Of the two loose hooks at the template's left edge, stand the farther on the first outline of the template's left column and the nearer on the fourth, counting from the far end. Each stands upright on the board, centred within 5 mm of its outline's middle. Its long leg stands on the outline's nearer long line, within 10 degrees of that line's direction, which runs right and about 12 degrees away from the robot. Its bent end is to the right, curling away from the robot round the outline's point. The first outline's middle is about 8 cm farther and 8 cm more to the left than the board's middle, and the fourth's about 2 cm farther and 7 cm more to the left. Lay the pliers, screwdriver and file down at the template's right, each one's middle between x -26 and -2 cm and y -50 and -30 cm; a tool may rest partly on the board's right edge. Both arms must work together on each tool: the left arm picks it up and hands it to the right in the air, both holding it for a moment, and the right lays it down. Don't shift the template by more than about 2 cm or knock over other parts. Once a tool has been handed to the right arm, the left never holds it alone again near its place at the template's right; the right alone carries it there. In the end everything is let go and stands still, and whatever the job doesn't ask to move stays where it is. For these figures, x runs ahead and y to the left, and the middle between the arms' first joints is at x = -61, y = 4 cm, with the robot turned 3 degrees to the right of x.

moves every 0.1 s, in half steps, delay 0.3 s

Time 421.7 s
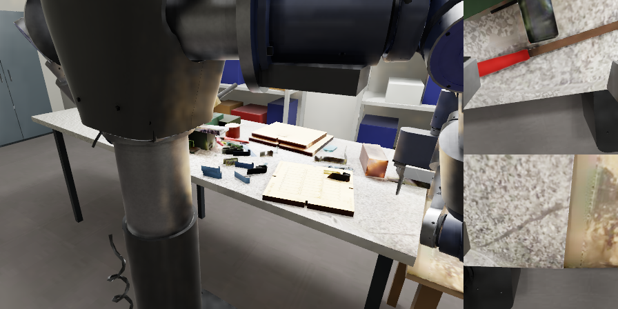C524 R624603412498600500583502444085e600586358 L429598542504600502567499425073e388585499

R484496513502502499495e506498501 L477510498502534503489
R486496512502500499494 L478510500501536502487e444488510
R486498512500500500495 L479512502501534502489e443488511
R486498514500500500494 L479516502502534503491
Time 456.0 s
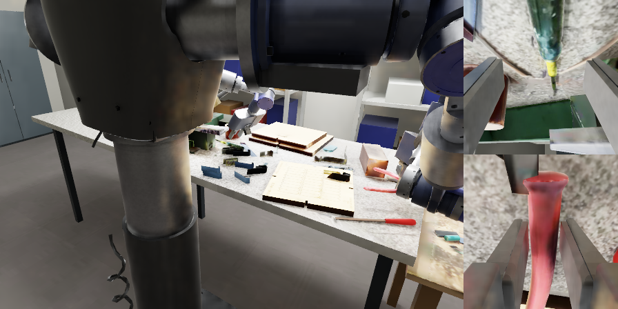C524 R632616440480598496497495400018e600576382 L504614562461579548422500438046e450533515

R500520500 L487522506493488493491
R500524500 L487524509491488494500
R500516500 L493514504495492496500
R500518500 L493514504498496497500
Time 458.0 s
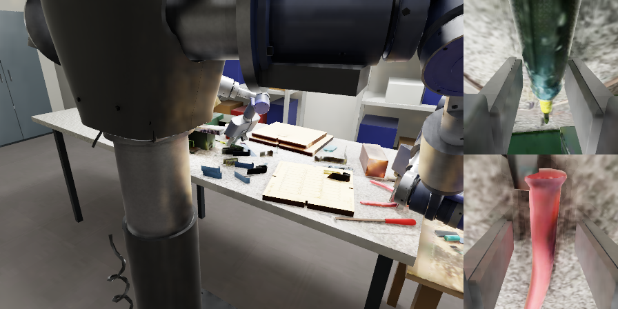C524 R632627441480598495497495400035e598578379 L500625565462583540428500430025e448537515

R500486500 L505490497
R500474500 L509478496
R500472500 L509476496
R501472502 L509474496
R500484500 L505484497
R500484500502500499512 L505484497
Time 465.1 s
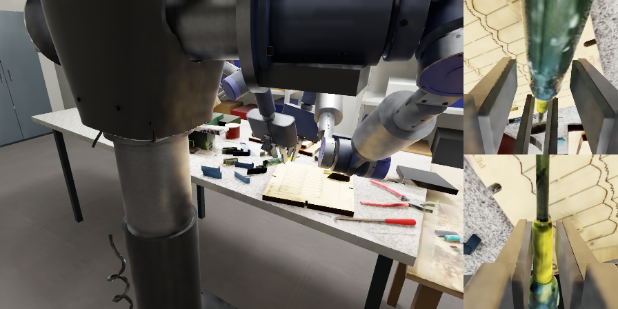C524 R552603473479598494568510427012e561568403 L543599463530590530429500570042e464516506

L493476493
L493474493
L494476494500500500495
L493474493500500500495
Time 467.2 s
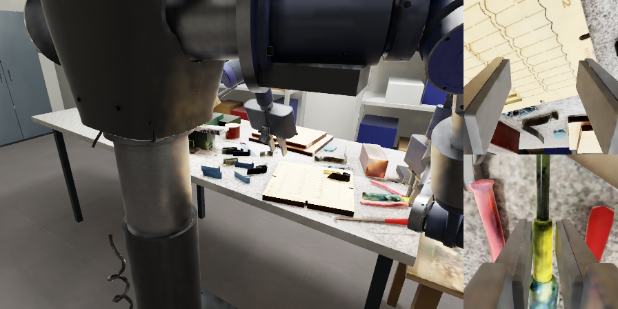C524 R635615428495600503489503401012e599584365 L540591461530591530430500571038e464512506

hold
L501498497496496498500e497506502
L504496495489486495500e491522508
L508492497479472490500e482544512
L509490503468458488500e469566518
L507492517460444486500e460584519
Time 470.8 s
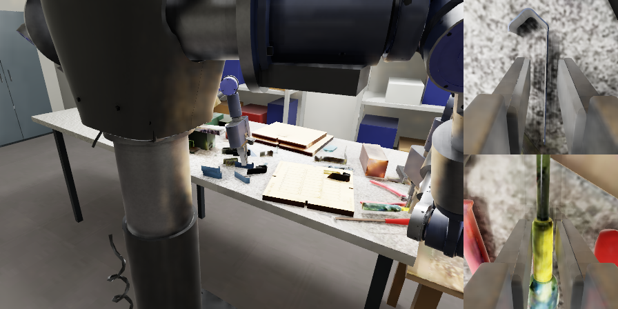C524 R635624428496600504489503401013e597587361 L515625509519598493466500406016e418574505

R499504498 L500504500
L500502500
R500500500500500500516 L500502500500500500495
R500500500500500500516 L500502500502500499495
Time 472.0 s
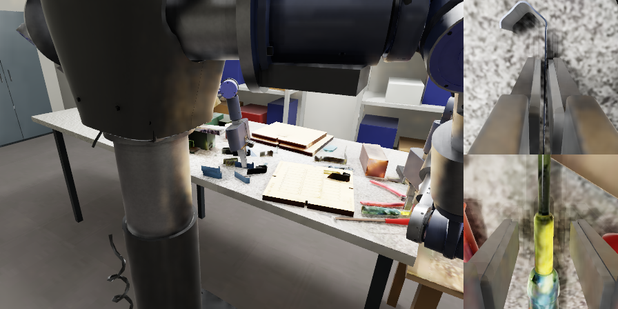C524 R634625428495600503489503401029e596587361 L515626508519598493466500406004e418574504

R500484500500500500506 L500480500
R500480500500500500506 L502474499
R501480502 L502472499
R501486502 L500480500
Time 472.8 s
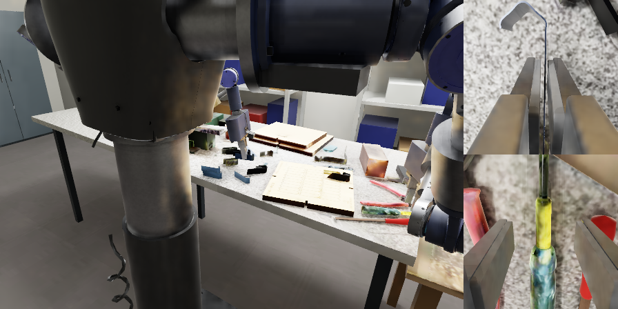C524 R634618428494600503489502401043e598585364 L515617509519598493466500406004e420572506

R501492502 L501490502
hold
hold
hold
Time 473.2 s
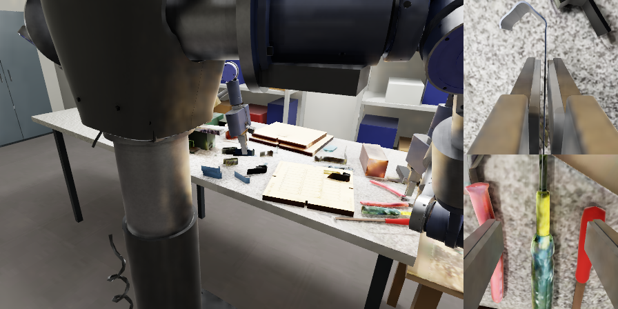C524 R634614428495600503489503401047e599584365 L515612508519598493466500406004e421571507

L506500498e506498498
L525502498e520494494
L551504497497498499500e538486489
L572504493496498498500e555478485
L585504491496498498500e567472477
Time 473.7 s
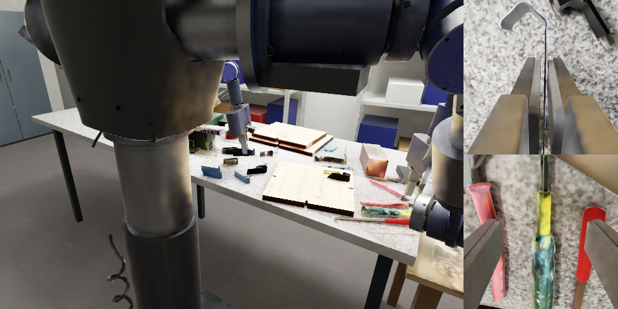C524 R634614428495600503489503401047e599584365 L517612508519598493466500406004e424569506

L595504485e577466471
L600502481e582458468
L597502476e578454465
L592502473e576450462
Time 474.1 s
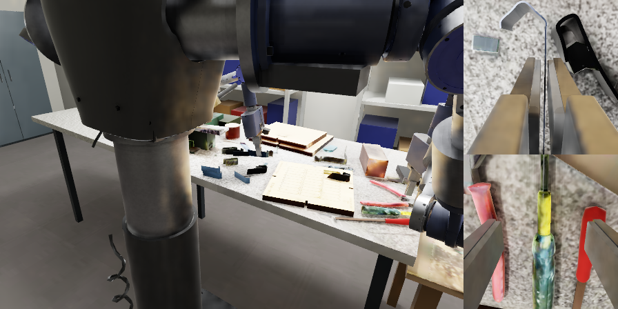C524 R634614428495600503489503401047e599584365 L535614506520598491468497405004e437564502

L581500470e569450459
L569500471e562452459
L556502472503502501500e553456460
L543500479e543460467
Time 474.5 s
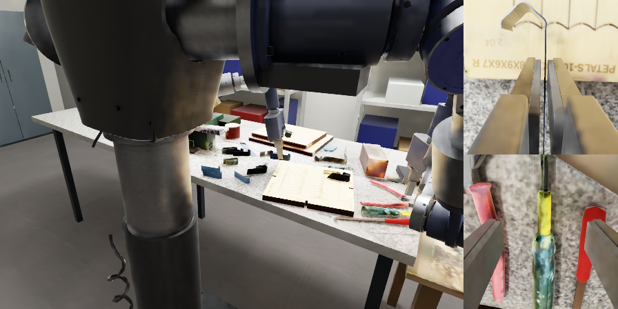C524 R634614428495600503489503401047e599584365 L554615501520598491468498405004e453554494

L531502485504502502500e531468475
L518500488e519480482
L507498496e506496494
hold
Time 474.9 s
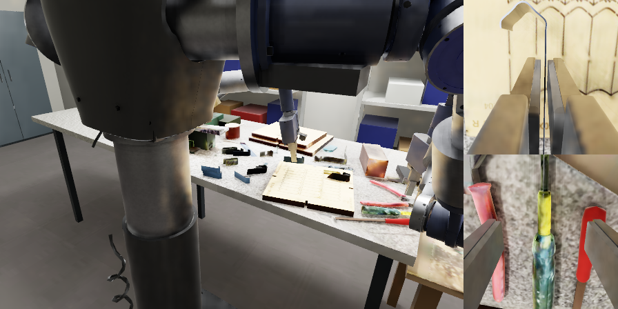C524 R634614428495600503489503401047e599584365 L563616497519598492467499406004e462546487

hold
hold
hold
L502512503e501498502
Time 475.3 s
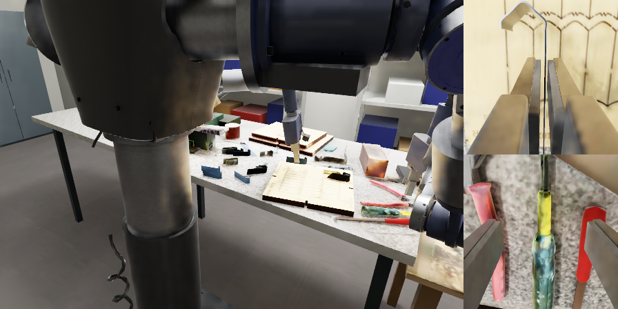C524 R634614428495600503489503401047e599584365 L564615496519598493466500406004e464544486

L507532510e504490502
L505534516e506488501
L504514509e501496502
hold
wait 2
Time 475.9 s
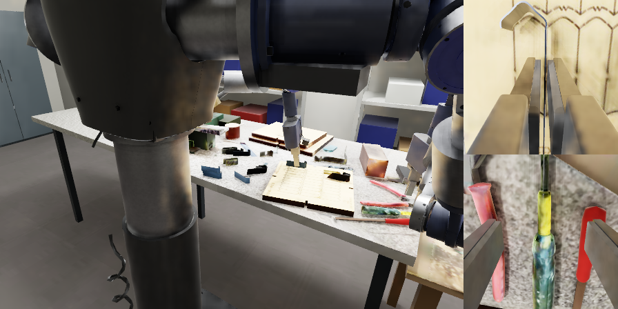C524 R634614428495600503489503401047e599584365 L565621499519598493467500406004e465542486

hold
L499504498e498504501
L499514498e496506501
L501516497e497504499
L499508498e497504499
hold
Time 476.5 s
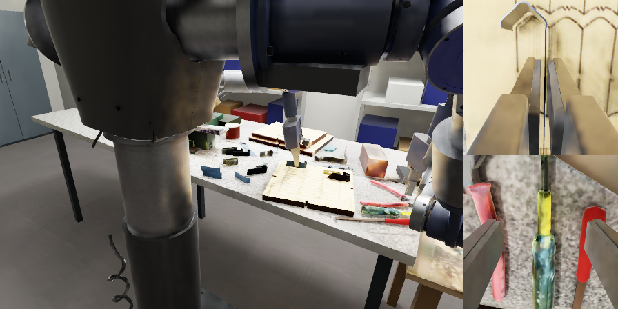C524 R634614428495600503489503401047e599584365 L566621498519598493466500406004e465542486

hold
hold
hold
L500498500500498500515
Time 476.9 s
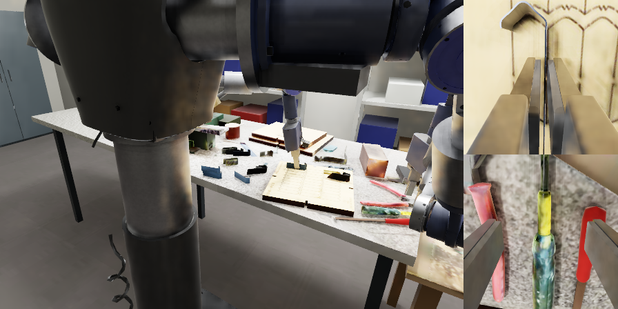C524 R634614428495600503489503401047e599584365 L566622498519598493466500406004e465542486

L500498500500498500515
hold
L500498500
L500486500
L500474500e495490522
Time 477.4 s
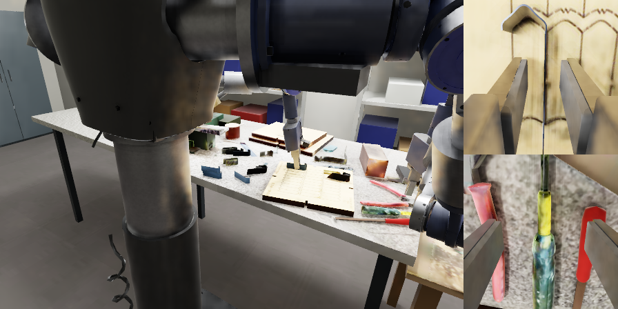C524 R634614428495600503489503401047e599584365 L566622498519598493467500406019e465542486

L500472500e495488525
L499474503
L501472502500500500518
L501472502500500500518
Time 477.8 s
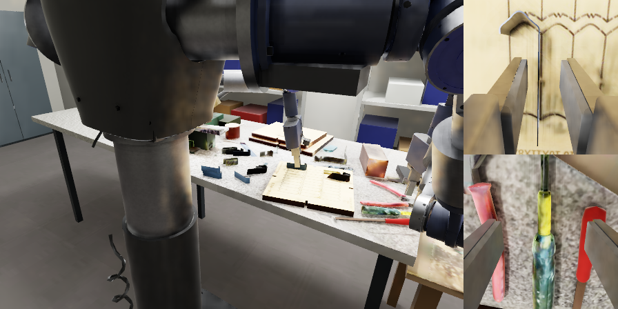C524 R634614428495600503489503401047e599584365 L566618497519598493467500406019e465541488

L498472501
L500472500e495488522
L501476502e495484522
L501486504
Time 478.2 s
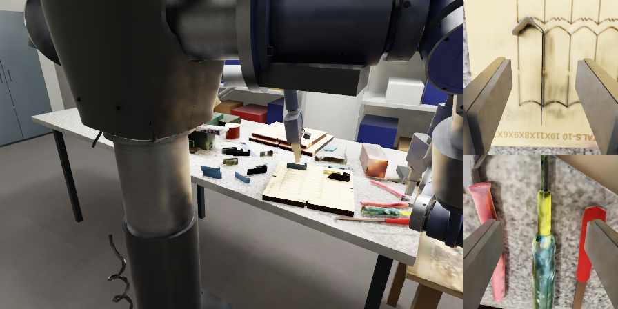C524 R634614428495600503489503401047e599584365 L566613497519598493466500406037e464539490

hold
hold
hold
L496502498500502500500e494506506
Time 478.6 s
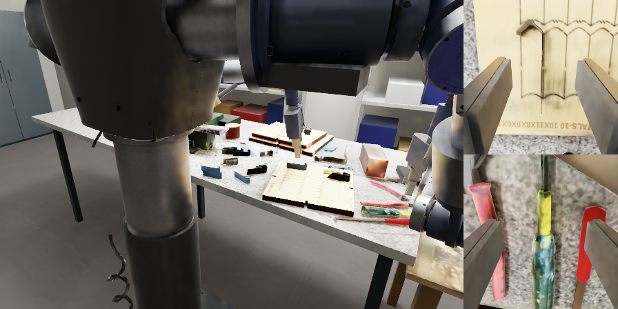C524 R634614428495600503489503401047e599584365 L566610498519598493467500406037e464537493

L487504494499506498500e484516513
L475506490499512498500e474528522
L460510486500518500500e464536529
L443510483498522501500e451544535
L429512480497526499500e440550540
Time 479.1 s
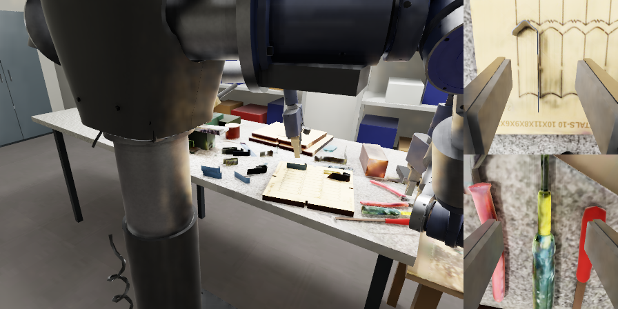C524 R634614428495600503489503401047e599584365 L564609496520598492462500407037e460540496

L417514476499528498500e431554541
L403516473500530500500e423554539
L396516470501532502500e422548535
L389514470501532502500e418546532
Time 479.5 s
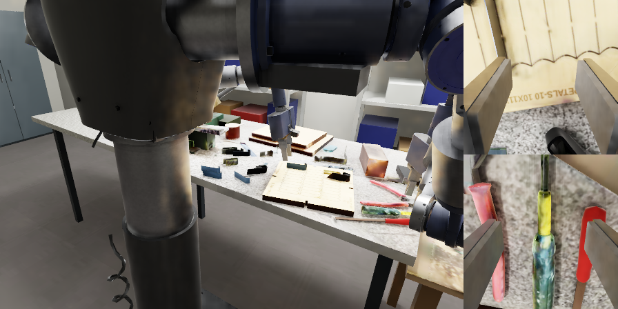C524 R634614428495600503489503401047e599584365 L550611492519597487445500417037e449550503

L389510470501530502500e421542529
L400508472501526502500e429534523
L414506475501522502500e439526516
L433504482500516500500e451520513
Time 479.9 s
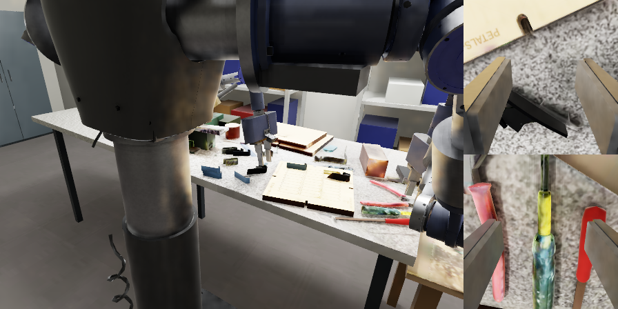C524 R634614428495600503489503401047e599584365 L527613485515598484426500432037e434559510

L459502489500508500500e469512508
L484504498e489504502
hold
hold
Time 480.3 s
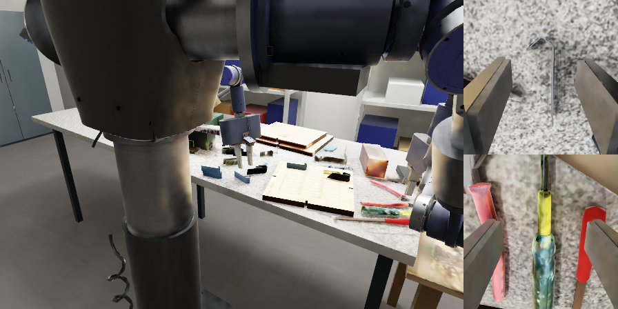C524 R634614428495600503489503401047e599584365 L514614481513598483419500441037e424564513

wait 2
L498510501500500500495
L496522505500498500495
L494524506500498500492
L494526506500498500492
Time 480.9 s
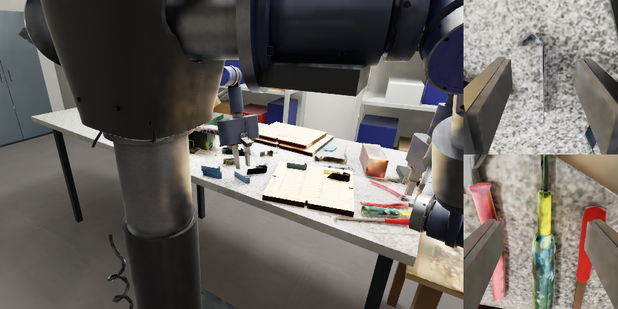C524 R634614428495600503489503401047e599584365 L512615480512598483419500442034e422564513

L496526505500496500492
L497518502500498500492
L498514501500500500492
L499516503500500500493
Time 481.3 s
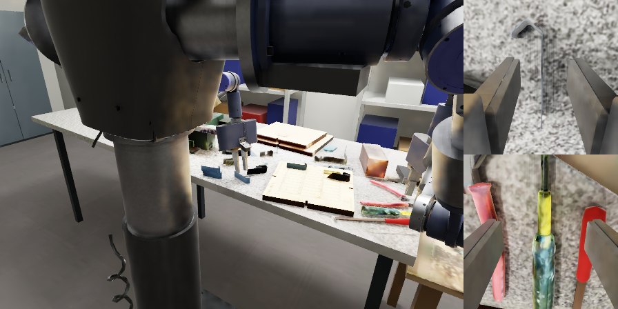C524 R634614428495600503489503401047e599584365 L511620482512598483420500440024e420566513

L498518501
L500516500
L500514500
L500512500
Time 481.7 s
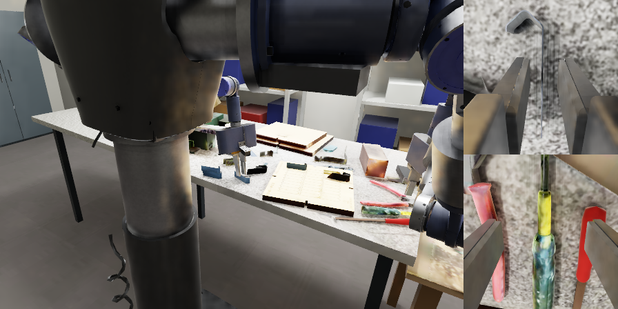C524 R634614428495600503489503401047e599584365 L511624482512598483420500440016e418567512

L500508500
L500506500
hold
hold
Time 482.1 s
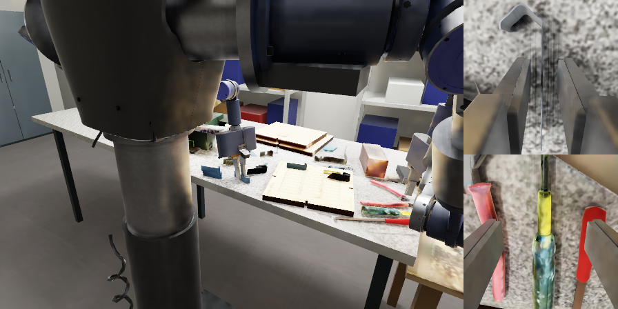C524 R634614428495600503489503401047e599584365 L511626482512598483420500440015e418568512

L500500500500500500495
L500500500500500500495
L500500500500500500495
L500498500500500500495
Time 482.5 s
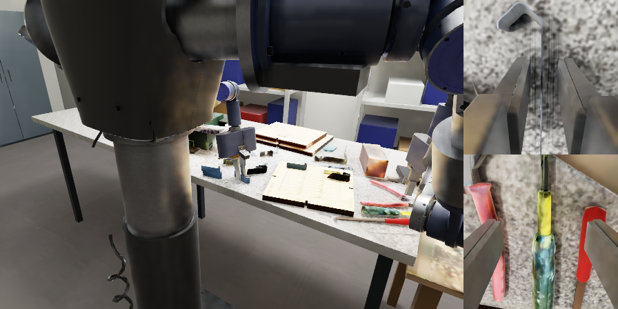C524 R634614428495600503489503401047e599584365 L511627482512598483420500440012e418568512

L500498500500500500495
hold
L500486500
L501474502
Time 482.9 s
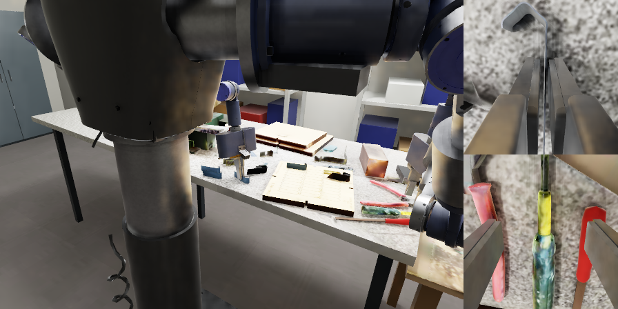C524 R634614428495600503489503401047e599584365 L511627482512598483420500440004e418568512

L500472500
L500480500500500500506
L500482500
L500474500
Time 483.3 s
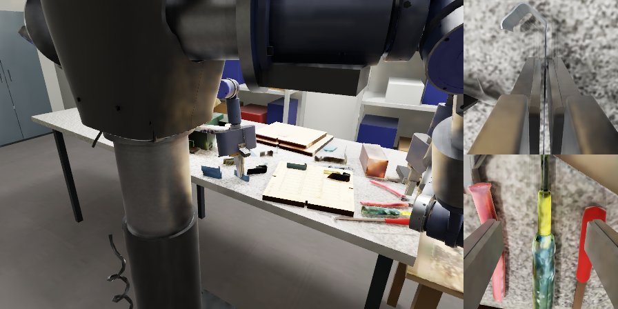C524 R634614428495600503489503401047e599584365 L511623482512598483420500440004e418567512

L500470500
L500482500
L500482500
L500474500
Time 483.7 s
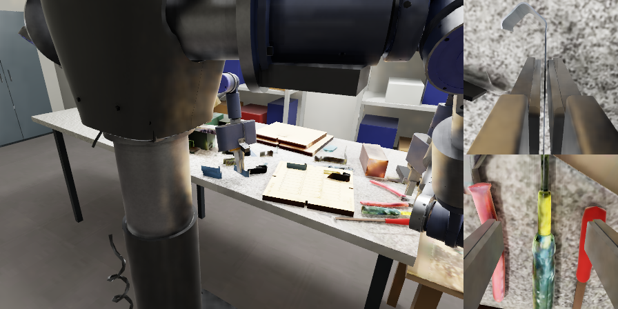C524 R634614428495600503489503401047e599584365 L510618482512598483420500440004e420566513

L502470499
L500480500
L500492500
hold
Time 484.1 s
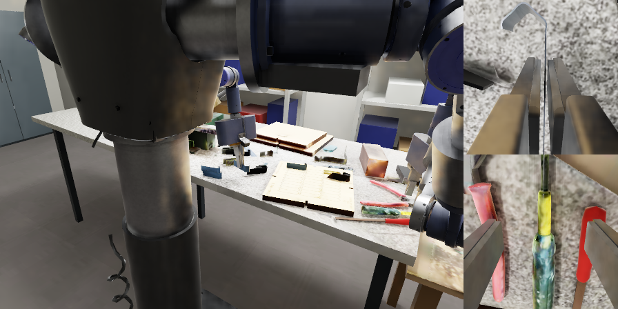C524 R634614428495600503489503401047e599584365 L510614483512598483420500440004e421564514

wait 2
L510500501500496500500e508498497
L538502503500488500500e527496490
L574504506499480498500e551490479
L600504506499472498500e568482469
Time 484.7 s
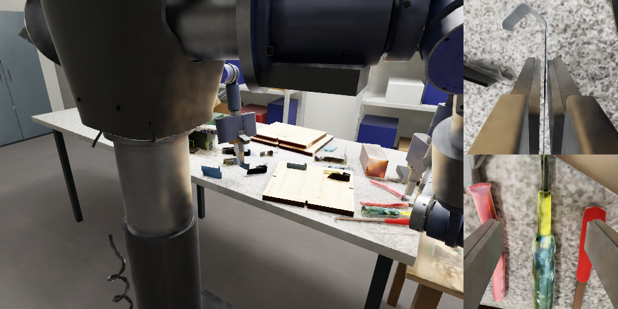C524 R634614428495600503489503401047e599584365 L511613482512598483421499439004e423563514

L613502504497466499500e582476460
L624502502499464498500e589468450
L618504501500462500500e589464446
L607500494500464500500e582460443
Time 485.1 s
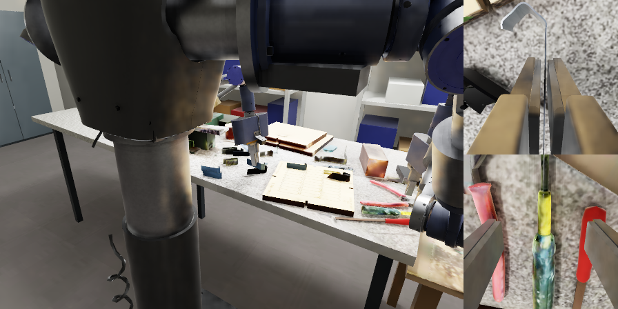C524 R634614428495600503489503401047e599584365 L530614484515598485435499424004e435560508

L589502494501470502500e572462445
L572502493503476501500e561464450
L551500493503482501500e542472462
L529500493500490500500e525482476
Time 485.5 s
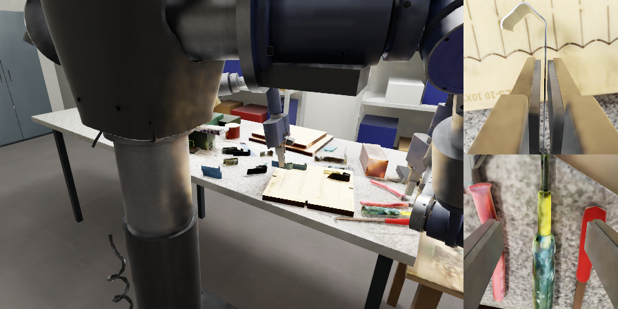C524 R634614428495600503489503401047e599584365 L553615484518598490458499409004e451553497

L511498498e509494492
hold
hold
hold
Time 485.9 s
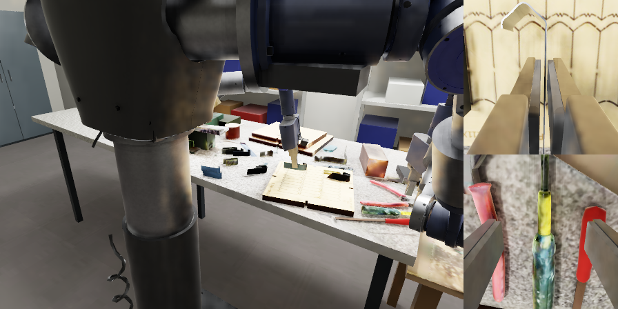C524 R634614428495600503489503401047e599584365 L560615483519598493466500406004e459548491

hold
L499512498e499504496
L498534497e496512491
L498538497e496512491
L496520498e498506497
L499504498
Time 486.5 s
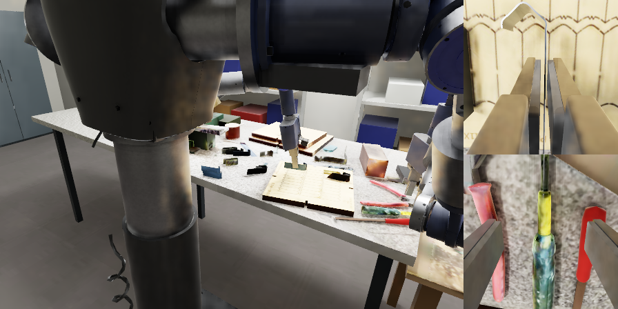C524 R634614428495600503489503401047e599584365 L560617484520598493467500406004e458549491

hold
hold
hold
hold
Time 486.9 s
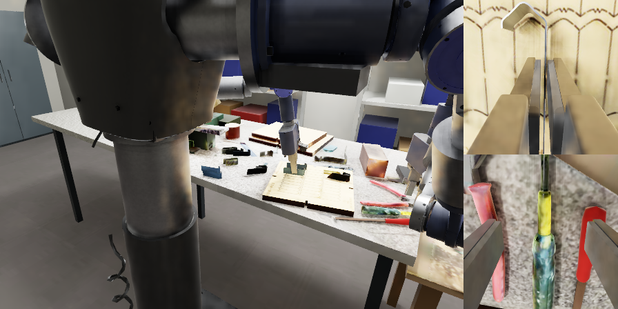C524 R634614428495600503489503401047e599584365 L560620483520598493467500406004e458550490

hold
L500504500e501500497
L502510499e502500496
L502510499e502500496
L500504500e502500496
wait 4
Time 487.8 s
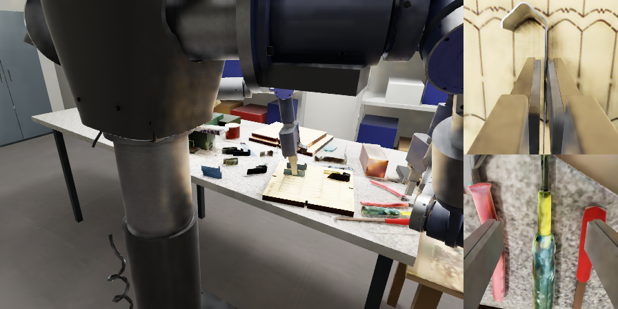C524 R634614428495600503489503401047e599584365 L560622483520598493467500406004e458550489

L499500498501500502515
L500498500501500502515
L502498499500500500505
hold
L500486500e500484522
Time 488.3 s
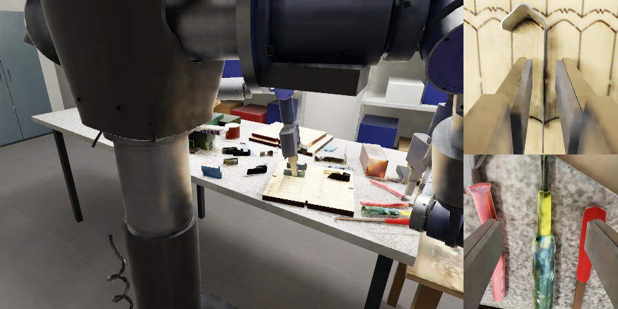C524 R634614428495600503489503401047e599584365 L560622483519598493467500406016e458550489

L500474500e500478529
L501472502
L502472503
L500472500500500500518
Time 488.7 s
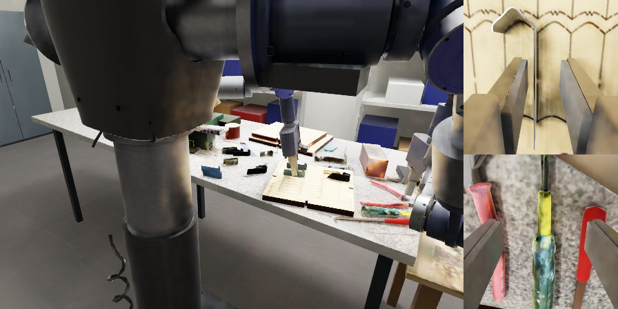C524 R634614428495600503489503401047e599584365 L560619482519598493467500406019e459548491

L500472500500500500518
L501472502e501478523
L500470500e502474525
L498478501
